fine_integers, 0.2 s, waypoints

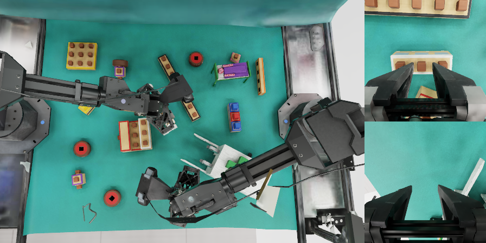R -217 -57 73, 2 -5 -100, 96 -26 3, 39. L 30 11 49, 13 -23 -96, -86 -51 1, 27. Camera -145 -12 826, 18 -5 -98, 0 -100 5
-21714,-5697,7312,24576,18769,-191,3945,2977,1072,4916,25923,-14711,3419,2713

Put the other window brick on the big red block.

-21772,-5728,7350,24749,18741,-113,3896,2941,1220,4643,26133,-14740,3259,0
